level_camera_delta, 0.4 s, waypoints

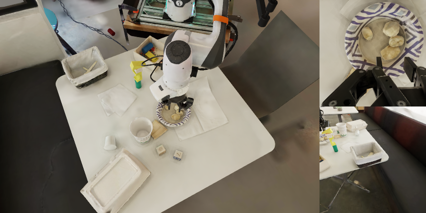R 61 803 402, 3 100 0, 96 -3 -29, 40. Camera 890, 0 89 45, 100 0 0

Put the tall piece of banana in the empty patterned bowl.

R508505503501500504499
